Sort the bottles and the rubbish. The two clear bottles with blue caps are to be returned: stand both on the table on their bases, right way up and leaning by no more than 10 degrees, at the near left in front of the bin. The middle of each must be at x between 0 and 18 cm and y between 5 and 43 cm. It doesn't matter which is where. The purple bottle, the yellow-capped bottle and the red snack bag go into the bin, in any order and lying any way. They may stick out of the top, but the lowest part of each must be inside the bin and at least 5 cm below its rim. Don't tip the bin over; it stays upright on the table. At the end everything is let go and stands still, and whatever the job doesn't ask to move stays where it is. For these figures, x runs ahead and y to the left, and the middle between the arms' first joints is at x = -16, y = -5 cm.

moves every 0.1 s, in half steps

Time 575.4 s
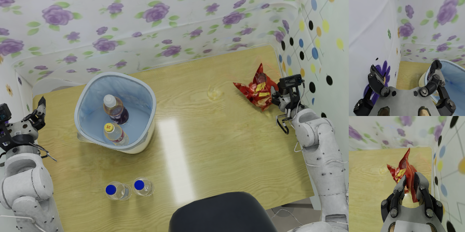C575 R594782352471550581595510528019e624753222 L394705315469529591595499532120e418747206

R500496500
R499494502
R499496502
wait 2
R482474497504498501490
R462450495508496500490
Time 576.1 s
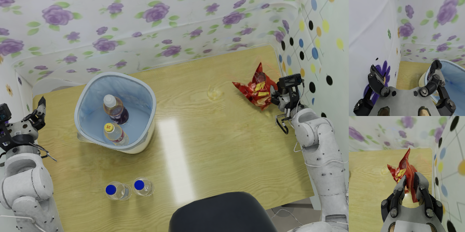C575 R592779352470548582595510529019e624753222 L394705315469529591595499532120e418747206

R440426491510494501490
R429416487512494501490
R422408488515492500490
R423408486513492500490
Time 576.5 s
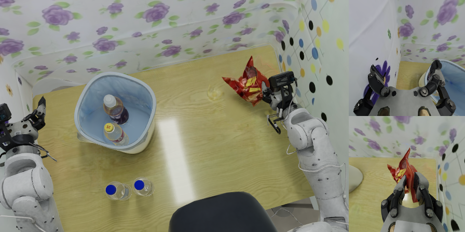C575 R579762350467541585594508533019e624754223 L394705315469529591595499532120e418747206

R423408486512492501490
R422406488514492502490
R422408488515492500490
R420408487515492500490
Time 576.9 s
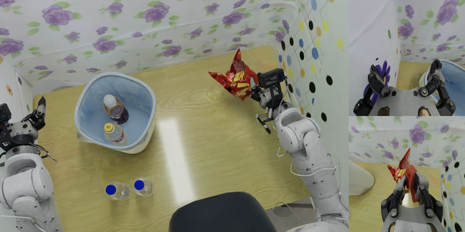C575 R564744347463534587592505538019e622754229 L394705315469529591595499532120e418747206

R417410486515490500490e474508547
R415412485515490500490e468508553
R409418484514492502490
R404424480514492502490
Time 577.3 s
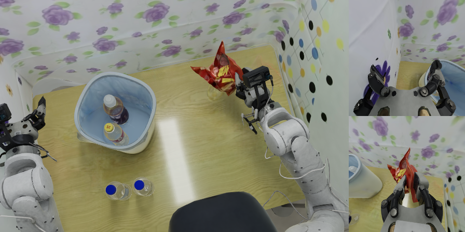C575 R548727345459525588591502542019e616755240 L394705315469529591595499532120e418747206

R412442481510490501490
R424454482507490498490
R432462484503492497490
R453472488502494499490
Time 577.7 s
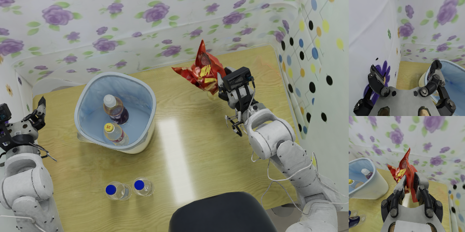C575 R533719341454522586588499547019e610754250 L394705315469529591595499532120e418747206

R451476488501494498490
R442478485497492495490
R428472483497488495490
R453480490499494498490
